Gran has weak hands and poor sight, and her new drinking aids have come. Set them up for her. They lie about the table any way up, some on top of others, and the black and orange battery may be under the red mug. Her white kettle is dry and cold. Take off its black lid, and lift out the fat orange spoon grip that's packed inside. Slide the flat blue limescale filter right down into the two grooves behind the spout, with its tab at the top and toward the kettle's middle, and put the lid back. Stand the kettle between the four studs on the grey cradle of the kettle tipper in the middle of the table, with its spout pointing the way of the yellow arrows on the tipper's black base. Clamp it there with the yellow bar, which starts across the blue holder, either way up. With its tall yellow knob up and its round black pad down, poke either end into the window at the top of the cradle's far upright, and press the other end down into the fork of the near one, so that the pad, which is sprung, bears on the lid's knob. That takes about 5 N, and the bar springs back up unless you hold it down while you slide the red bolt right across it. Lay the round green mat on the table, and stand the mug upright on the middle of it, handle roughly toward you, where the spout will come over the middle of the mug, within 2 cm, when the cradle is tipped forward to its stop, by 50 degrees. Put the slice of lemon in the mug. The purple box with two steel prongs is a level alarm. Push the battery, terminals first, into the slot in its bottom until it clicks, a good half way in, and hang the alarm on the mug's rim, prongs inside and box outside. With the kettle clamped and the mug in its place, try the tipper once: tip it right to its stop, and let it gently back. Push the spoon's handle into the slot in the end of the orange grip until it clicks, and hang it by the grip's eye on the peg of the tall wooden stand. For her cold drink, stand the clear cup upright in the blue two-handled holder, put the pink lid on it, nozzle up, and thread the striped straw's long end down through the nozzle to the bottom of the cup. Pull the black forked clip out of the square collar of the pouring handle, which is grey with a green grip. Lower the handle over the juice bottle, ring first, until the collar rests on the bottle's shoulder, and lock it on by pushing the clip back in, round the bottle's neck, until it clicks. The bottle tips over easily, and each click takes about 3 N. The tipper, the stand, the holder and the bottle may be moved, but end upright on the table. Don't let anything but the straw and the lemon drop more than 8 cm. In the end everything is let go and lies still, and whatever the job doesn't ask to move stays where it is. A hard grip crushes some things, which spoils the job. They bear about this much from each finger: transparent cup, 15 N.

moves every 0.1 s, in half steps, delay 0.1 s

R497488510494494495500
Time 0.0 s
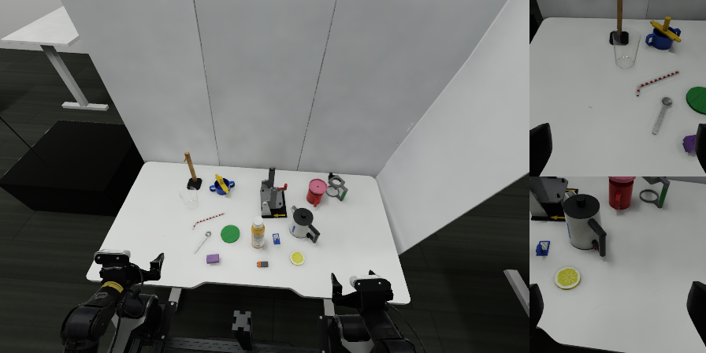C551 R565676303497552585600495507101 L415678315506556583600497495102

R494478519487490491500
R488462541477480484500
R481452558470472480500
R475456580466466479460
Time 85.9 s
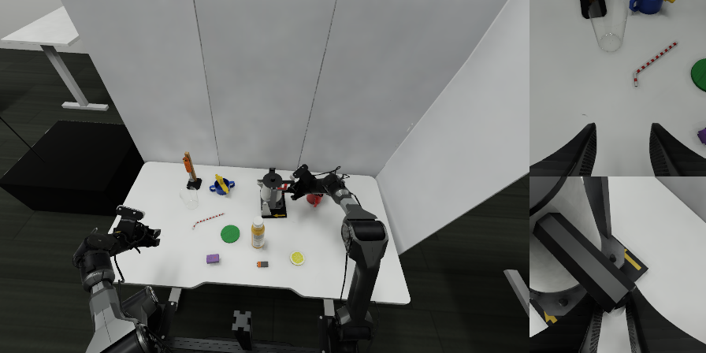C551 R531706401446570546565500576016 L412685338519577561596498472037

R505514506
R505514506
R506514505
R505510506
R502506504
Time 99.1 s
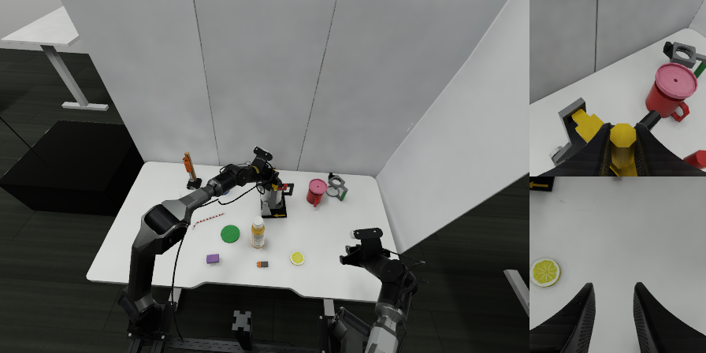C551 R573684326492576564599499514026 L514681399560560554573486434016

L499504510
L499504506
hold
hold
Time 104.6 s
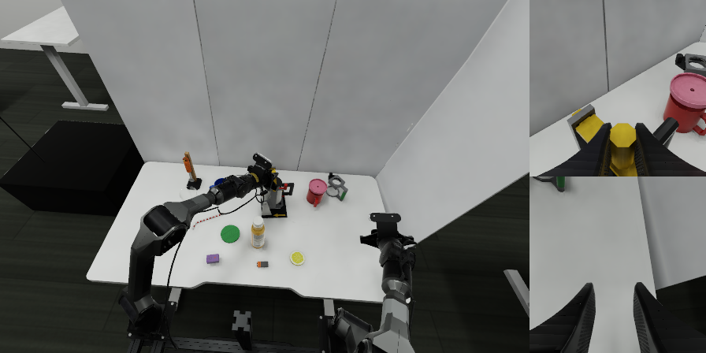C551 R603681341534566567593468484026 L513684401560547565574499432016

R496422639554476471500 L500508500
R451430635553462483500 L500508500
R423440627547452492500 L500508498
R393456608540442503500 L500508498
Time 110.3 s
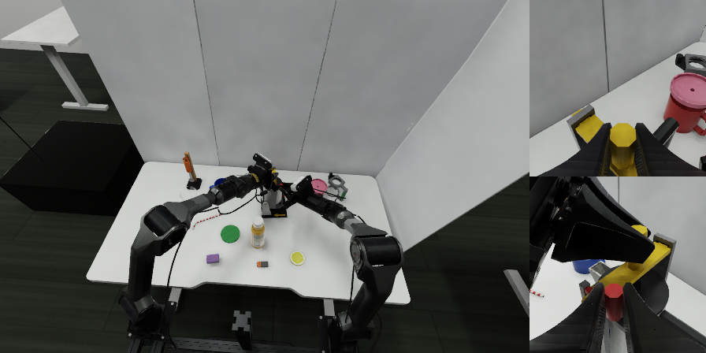C551 R518684388429525565568500574013 L514684401560547565573500432016

R500500500500500500510
hold
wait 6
L500500500500500500514
L500500500500500500514
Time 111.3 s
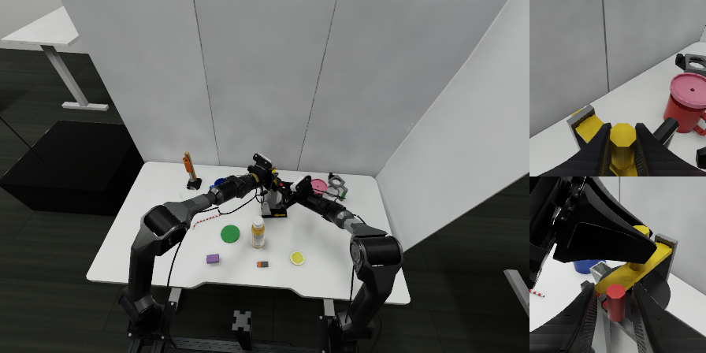C551 R517684388429525565567500574023 L514684401560547565573500432017

L500500498500500500510
L502464504507500493500
L500468504508500495500
L500470504508500495500
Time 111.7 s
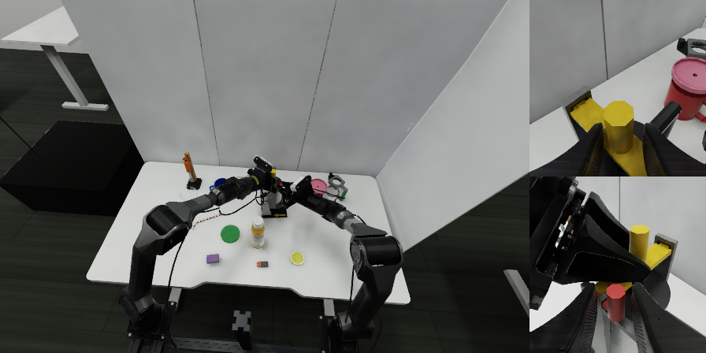C551 R517684388429525565567500574023 L513689400558551563573500432028

L502474504505498494500
L502476502503498494500
L500476502504498496500
L500478504
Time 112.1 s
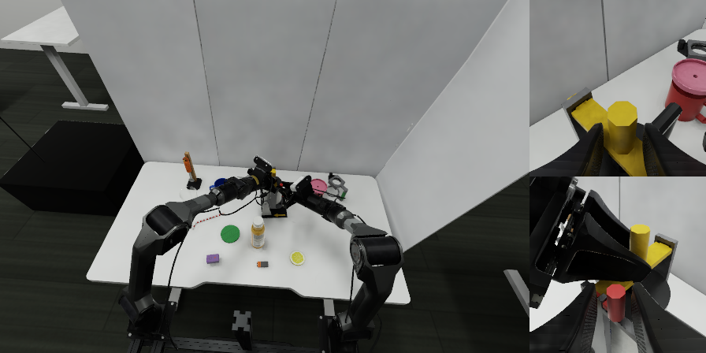C551 R517684388429525565567500574023 L513689400558551563573500432028

L502480504
L502482502
L502484502
L502486502
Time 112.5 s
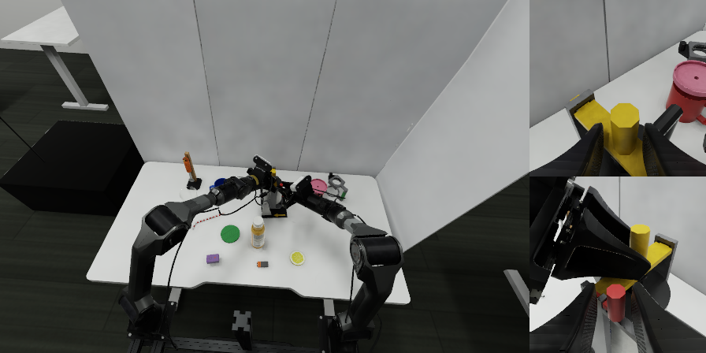C551 R517684388429525565567500574023 L513688400558551564574501432028

L502490502
L502494502
L504494502
L502496502
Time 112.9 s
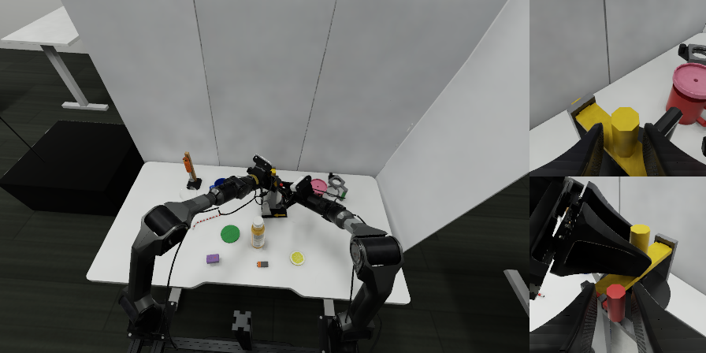C551 R517684388429525565567500574023 L513687400558550564574501432028

hold
hold
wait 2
R517496486 L486488483
R532490471 L471476466
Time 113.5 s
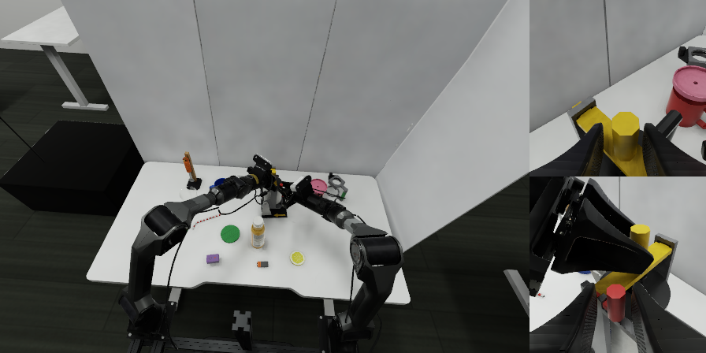C551 R518684388429526565567500574023 L513686400558549564574501432028

R563482458502506500500 L430480456498496500500
R584472451504510500500 L398490455498490498500
R600478491508532499540 L370524477496478498540
R607488533510552499540 L352552501494470497540
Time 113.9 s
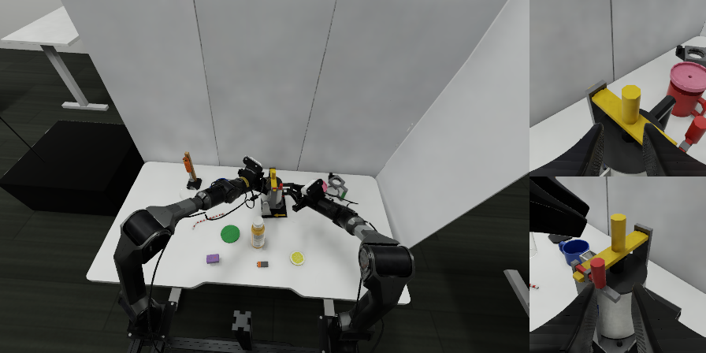C551 R529682384434525570572499569031 L502682393557548566575500434035

R615514556502566496540 L344570511494464497540
R622536560494572495540 L344576509494462499538
R618568542479570494530 L346574501496462498525
R611594527467566495512 L345570493498462498509
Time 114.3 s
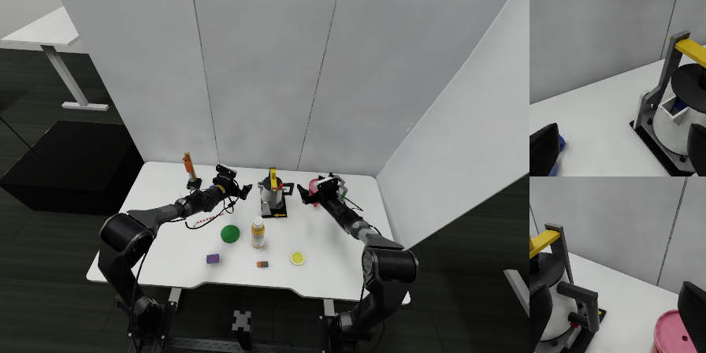C551 R548683393463525590592497539094 L477691394544549575587497450095

R585612511459556495500 L344566481498460500500
R565618504458546498500 L345562471498460498500
R536592519470528499500 L344560459498458500500
R515564539484514499500 L345558451498458502500
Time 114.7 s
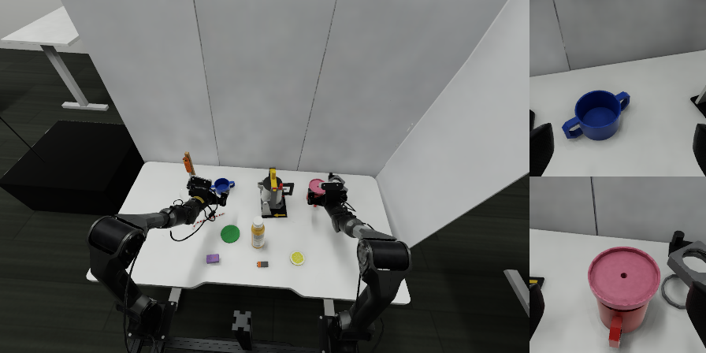C551 R564701395494545589600499507100 L452701392527550582595497470099

R501530534 L353554447498460502500
R496510518 L359552446498460504500
R494500505 L400552481498472504500
R494498501 L437550517498482502500
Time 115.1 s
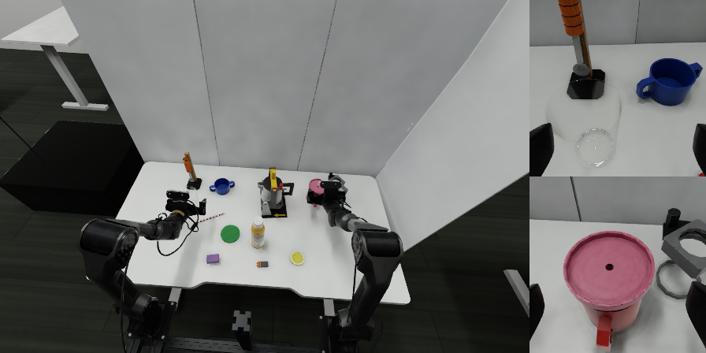C551 R565707399498549587600500503100 L429709385508550587600499491099

R494498501 L470540521498490500500
R494498501 L489528511
R494498501 L496518500
L496516498
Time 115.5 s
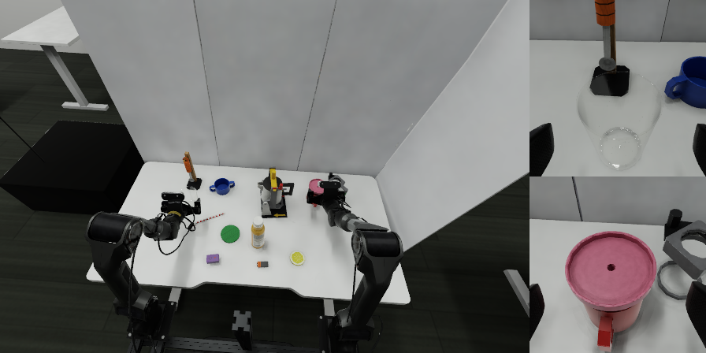C551 R565707399497549587600500503100 L423713387502549587600500497099

L496516496
L496516496
L498512496
L498508498
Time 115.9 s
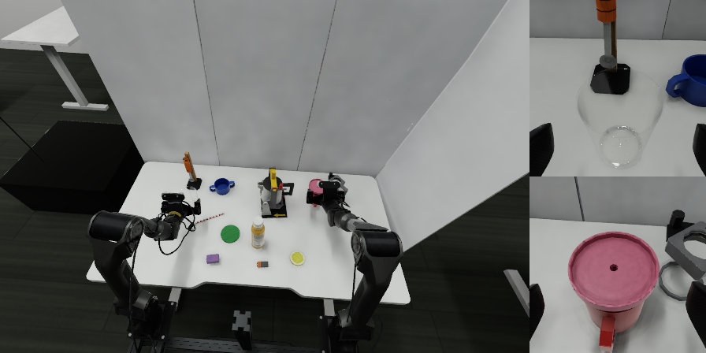C551 R564707399497549587600499504100 L423714387502549587600500498099

L498504498
hold
hold
hold
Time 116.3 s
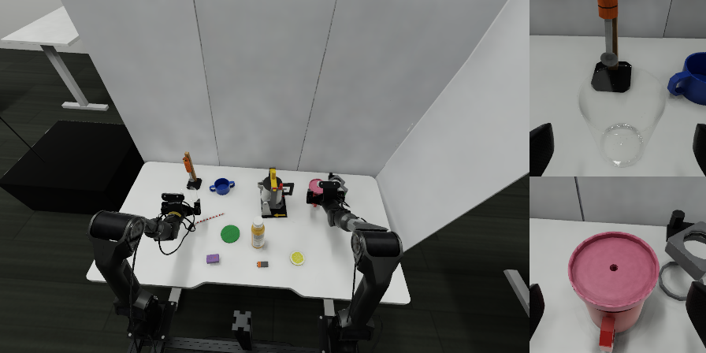C551 R564707399497549587600499504100 L423714387502550587600500498099

hold
L502512518
L501522536
L502526550
L501524554
L502516544
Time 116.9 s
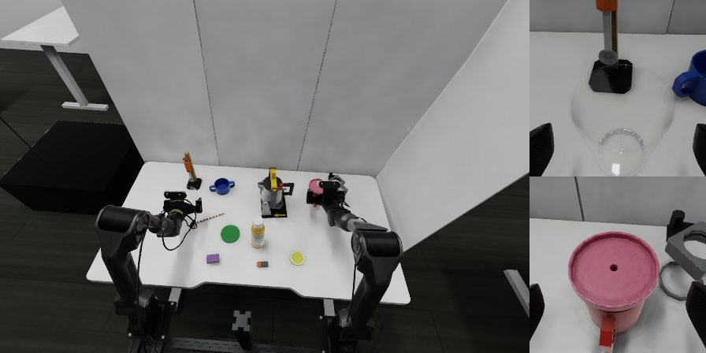C551 R564707399497549587600499504100 L423719392502551586600500498099

L501510534
L502504520
L501500510
hold
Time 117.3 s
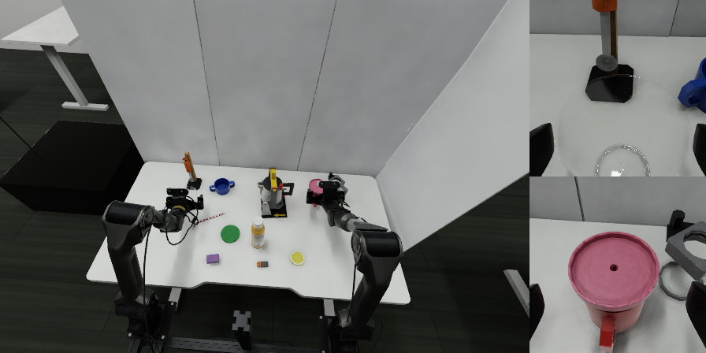C551 R564707399497549587600499504100 L423721397502550586600500498099

hold
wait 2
L500498502500500500473
L500500500500500500473
L500500500500500500486
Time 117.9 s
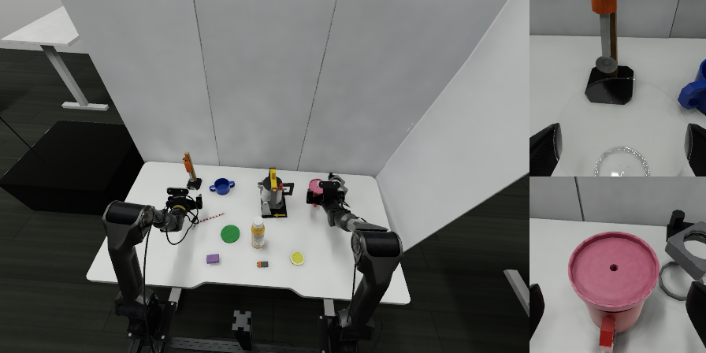C551 R564707399497549587600499504100 L423721398502550587600500498081

hold
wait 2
L500500500500500500493
L500500500500500500493
hold
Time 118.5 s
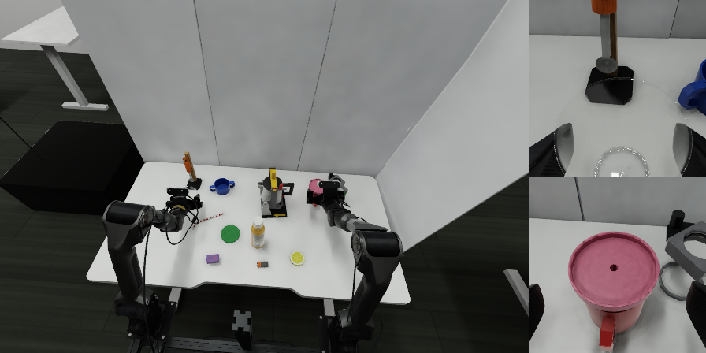C551 R564707399497549587600499504100 L423721398502550587600500498070

hold
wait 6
L500480500
L502460502
L521440530500504504500
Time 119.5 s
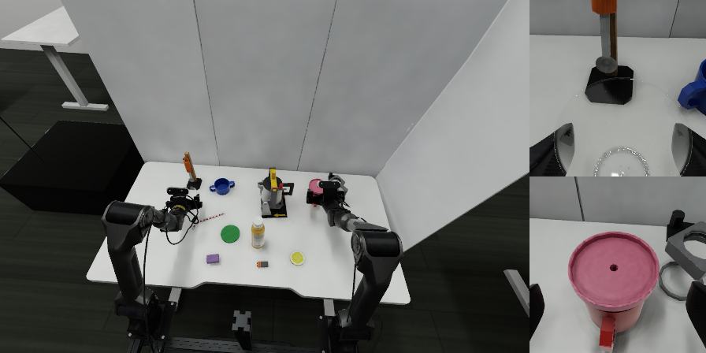C551 R564707399497549587600499504100 L423720397502551586600499498069

L541426561503506506500
L569426578503510506500
L591432580500516504500
L609440571500520500500
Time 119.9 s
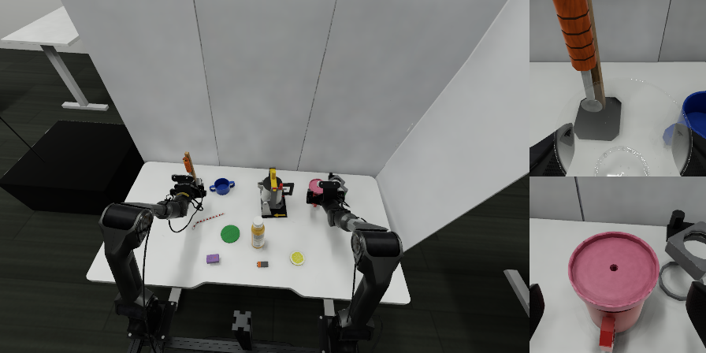C551 R564707399497549587600499504100 L429710408504550586600502495069

L616452562498522498500
L612468546496524496500
L607478535498524496500
L574510520498516496500
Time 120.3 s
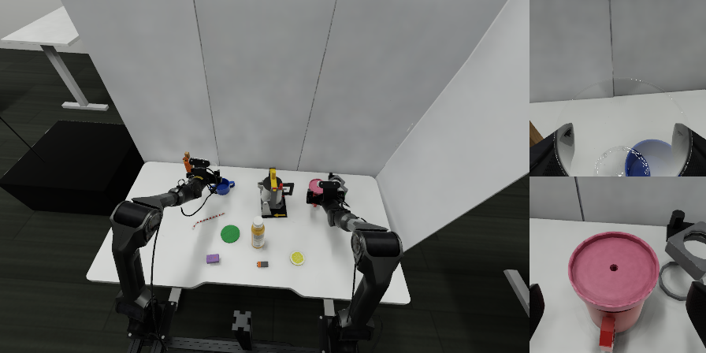C551 R564707399497549587600499504100 L447702419515550586599500483069

L547534508500510498500
L524532500
L514514499
L508498499
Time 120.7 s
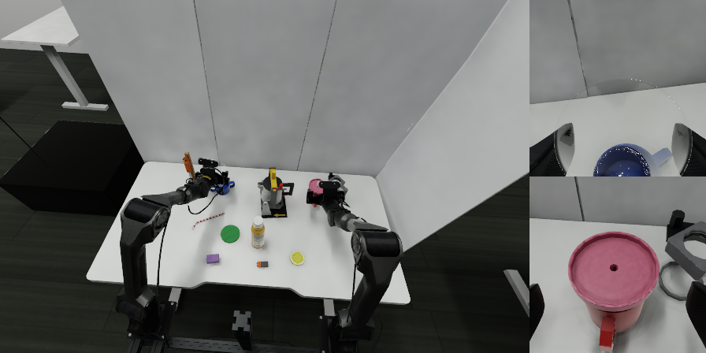C551 R564707399497549587600499504100 L454706421520551584597499478069

L508494499
L508494497
L506494497
L506496497
